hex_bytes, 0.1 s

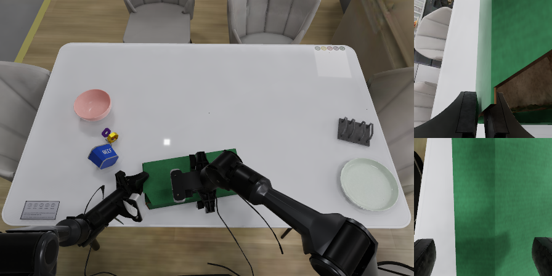R -21 757 273, -29 94 16, -17 -22 96, 79. L -179 802 313, 57 33 75, 8 89 -45, 3. Camera 896, 1 87 49, 100 -1 0

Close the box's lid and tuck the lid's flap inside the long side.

82080A7DF7EA8037FF1487FA8068007F77FF7F3FFF
